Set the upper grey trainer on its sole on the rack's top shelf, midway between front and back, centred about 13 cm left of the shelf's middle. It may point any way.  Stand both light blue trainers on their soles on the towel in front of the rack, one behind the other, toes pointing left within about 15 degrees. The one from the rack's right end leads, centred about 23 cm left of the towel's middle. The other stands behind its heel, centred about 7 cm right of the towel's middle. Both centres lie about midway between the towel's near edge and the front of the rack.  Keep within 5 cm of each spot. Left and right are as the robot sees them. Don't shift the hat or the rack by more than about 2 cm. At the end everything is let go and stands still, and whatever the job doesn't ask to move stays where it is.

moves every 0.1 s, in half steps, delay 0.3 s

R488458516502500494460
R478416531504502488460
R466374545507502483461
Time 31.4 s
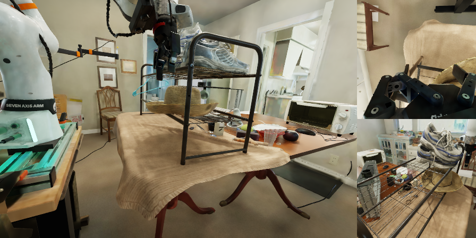C514 R488497369504597475454524585088e375389370

R456348555509504480472
R450338557511504478482
R447340558511504478493
R448346559509504480500
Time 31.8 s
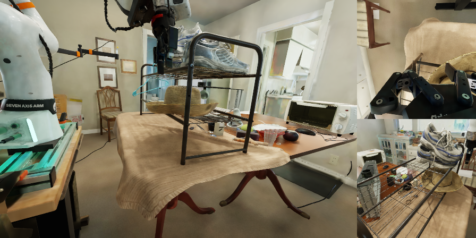C514 R487488372508597476455526586058e368389369

R453352560509506480500
R464358568509506480500
R474362575509506480500
R490370586511506478500
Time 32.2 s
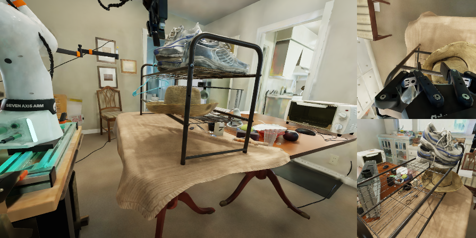C514 R481465380519596479459527587045e351394365

R502376597511506478500
R521390608511506478500
R536402616511506478500
R548426609510506483500
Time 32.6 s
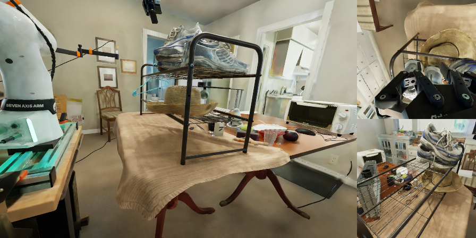C514 R478445391531593483464528589045e344397364

R557446604510504485500
R566460598509504487500
R554474572509502491500
R558480570507502490500
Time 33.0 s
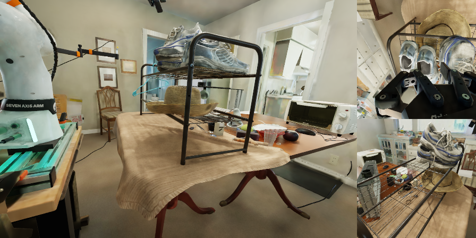C514 R480431404541590485469529590045e344396366

R562480571508502489500
R566480576506502487500
R558482563505502489500
R557484555503504490500
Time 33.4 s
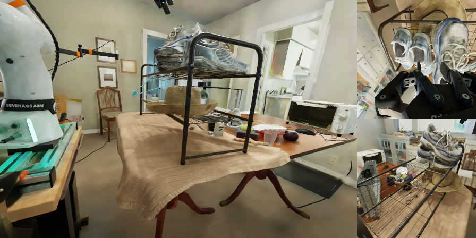C514 R487428416546588488471528592045e351393369

R554484545503504490500
R550484540503504490500
R545484534501502491500
R539486528501502491500
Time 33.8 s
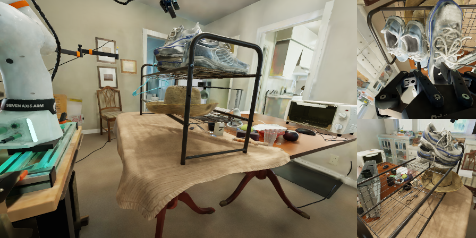C514 R493427426549587491472526592045e357391372

R535486523500502493500
R532486520500502493500
R531486519500502493500
R531488519500502493500
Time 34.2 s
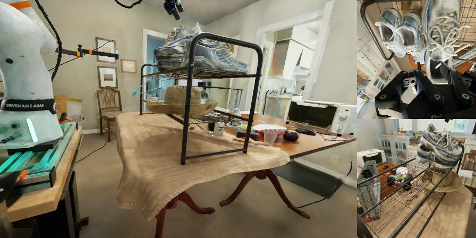C514 R497426431552585491473526593045e362390374

R531488519500502493500
R527490514500502493500
R525490510502502494500
R521490505502502494500
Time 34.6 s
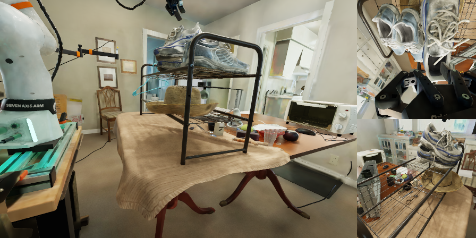C514 R499426434553585491474526593045e364390375

R518488503
R516488502
R516488502
R513492502
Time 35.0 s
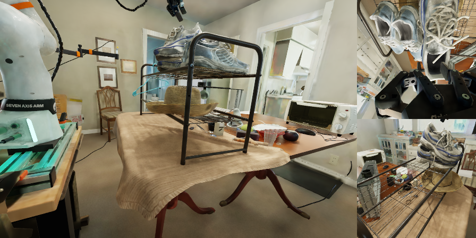C514 R501426435553584491474526593045e365389376

R510496503
R506498502
hold
hold
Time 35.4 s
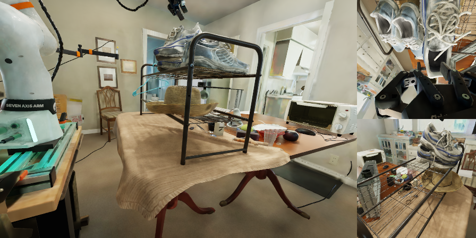C514 R502425435555583491475526593045e365389376

hold
hold
hold
R508528496
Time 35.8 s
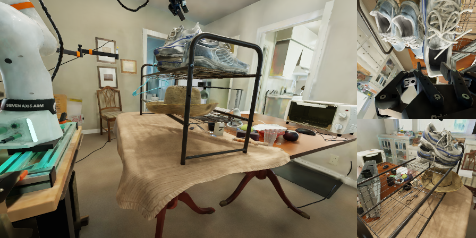C514 R503424435555583491476526593045e366389377

R520556492
R521558491
R525572488
R524572487503498500500
R518558488
R516552487
R515544489
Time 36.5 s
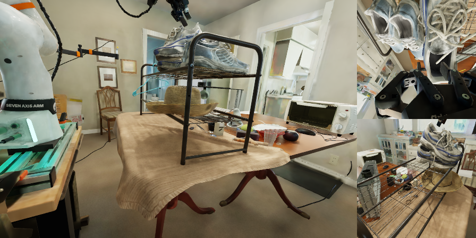C514 R507432435555583491476526593045e368389378

R514542490
R510532493
R509530491
R509526491
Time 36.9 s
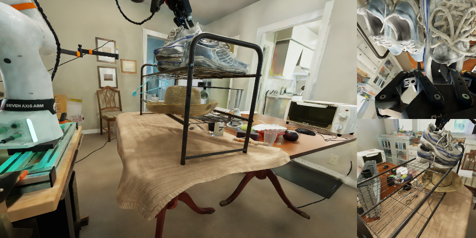C514 R510438434555583492475525593045e370389378

R507524490
R506524492
R507524493
R507524493
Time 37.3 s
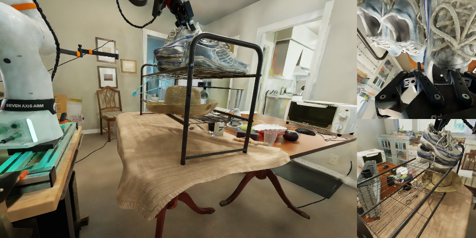C514 R513442434555583493475525593045e372389379

R506522492
R503518492500500500460
R500514493500500500460
R497510493500500500460
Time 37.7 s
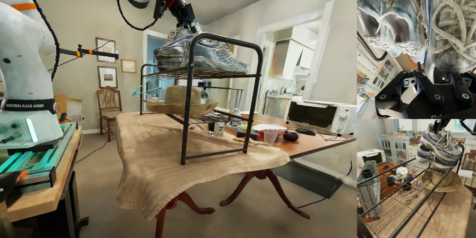C514 R514445434555583493475525593045e374389379

R495508494500500500468
R495506494500500500479
R493508495500500500489
R493508495500500500489
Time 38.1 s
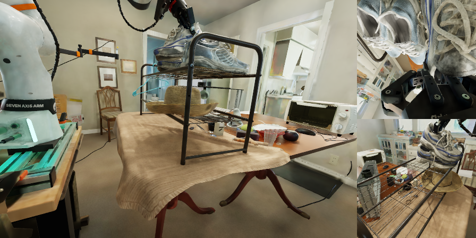C514 R515446433555583492475525593016e375389379

R493508495500500500489
R493508495
R493508495
R493508495
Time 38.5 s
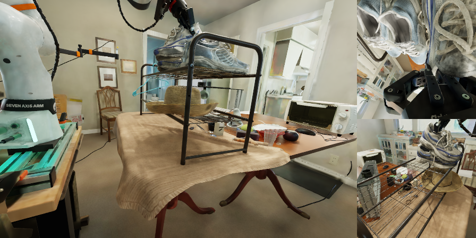C514 R515446433556583493475525593011e374389379

R493508495
R493508495
R493508495
R493508495
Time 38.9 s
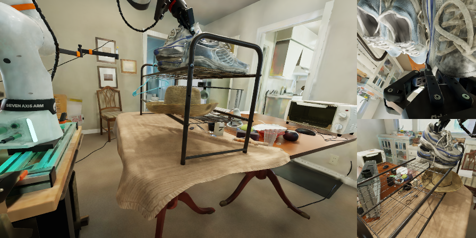C514 R515446433556582493475525594011e374389379

R493508495
R493508495
R493508495
R493508495
R493508495
R489476502
R485444507
R480428532498500506490
R476412559497500510490
R478428587498498513490
R482456605500498517490
R488484614501498520490
R500494590501498516490
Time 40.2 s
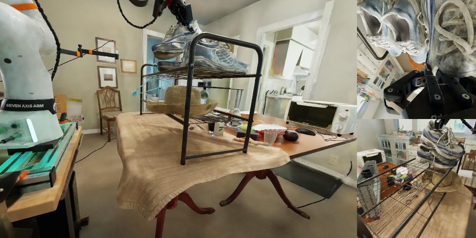C514 R512441435555583491475527593011e374389379

R504498588501498516490
R501498589500500517490
R496496600499500519490
R496488585501500516490
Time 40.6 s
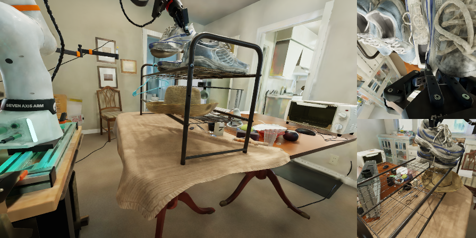C514 R508441448549586490472526592011e380389382

R498488589500500514490
R498492589498500516490
R496494600498500516490
R499490585500500514490
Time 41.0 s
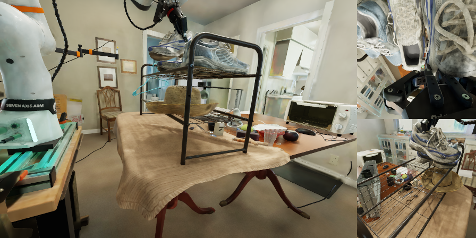C514 R507446459543590490469525592011e388390386

R500496586500498514490
R500502586498498516490
R499508592497500518490
R499500578498500516490
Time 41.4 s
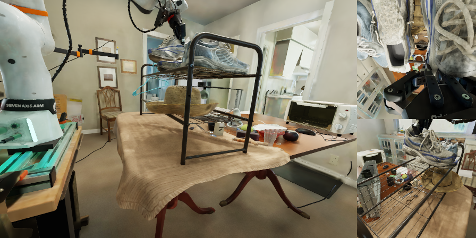C514 R505449470537592489467524591011e396392391

R501512574500500517490
R504522571500500517490
R504528567500500517490
R504516554500500514490
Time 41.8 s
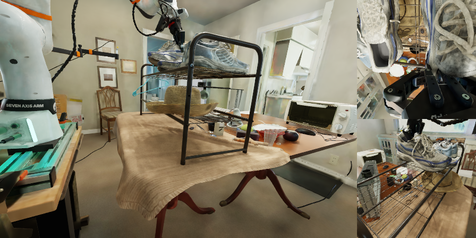C514 R503454481531594487465524590011e405396397

R502514546501500513490
R502508538499502512490
R501504533499502512490
R500500532500502510490
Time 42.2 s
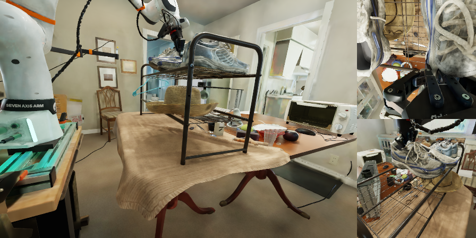C514 R503461488526596487463523590011e412401402

R500498524501500508490
R500494517501502506490
R500492510
R500490510
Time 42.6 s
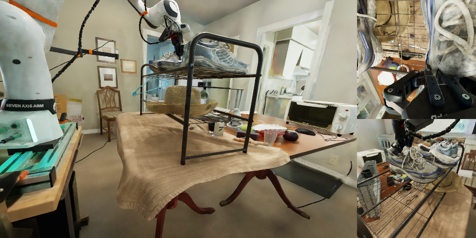C514 R503467492522596486462522590011e416404405

R500490510
R500492510
R500492510
R500492510
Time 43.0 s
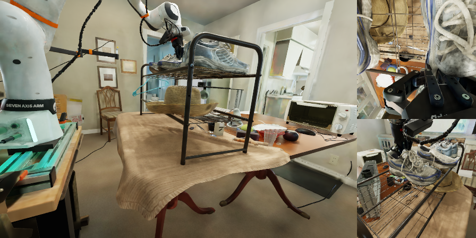C514 R504470493521597485462522590011e417406407

R500492510
R500492510
R500492510
R500492510
R499492509
R499490504
R498490499
R498490496
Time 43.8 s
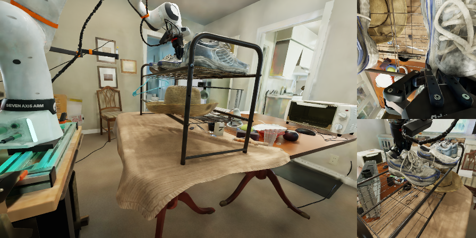C514 R504471494520597486462521590011e418406407

R496492495
R496496495
R497500498
R497500498
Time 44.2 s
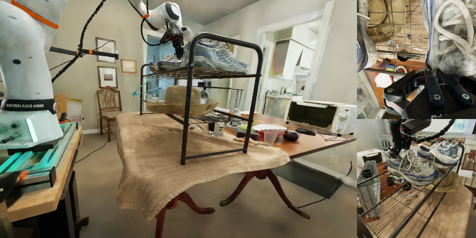C514 R504470495520597486462520590011e418407407

R497500498
hold
hold
hold
R498500496
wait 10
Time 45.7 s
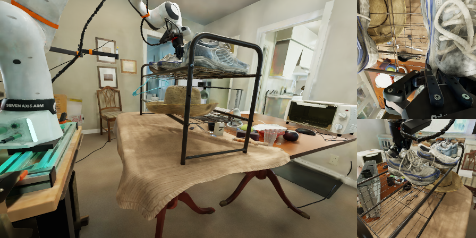C514 R503469494520597486462521590011e418407407

hold
hold
hold
hold
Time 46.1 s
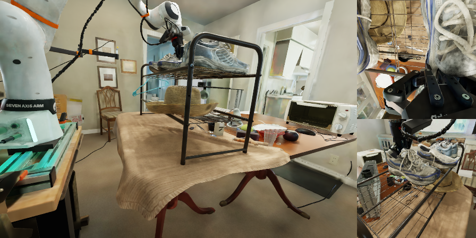C514 R503469494520597486462521590011e418407407

R502506504
R502512504
R502514504
R502512504503498500531
R504508505503500500531
R504506505503500500530
R505508503503500500520
R505512503503500500510
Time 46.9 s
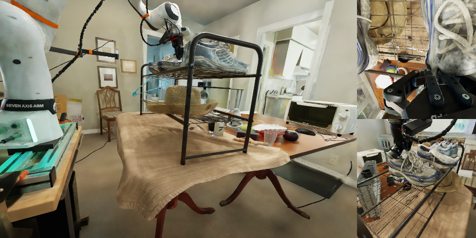C514 R503470494519597485462521590012e418407407

R505514503
R503512502
R502506501
hold
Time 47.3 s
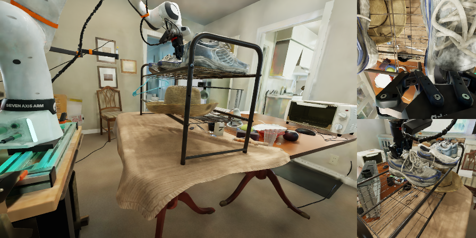C514 R503470494520597486462520590042e418406407

hold
hold
hold
hold
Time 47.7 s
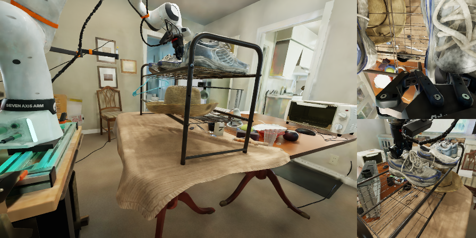C514 R504471494520597487462520590042e418406407

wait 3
R493462507
R485426511
R480398503499504502500
R477386491496506502500
R485402465496520502500
R496424441497532505500
R501456447497530505500
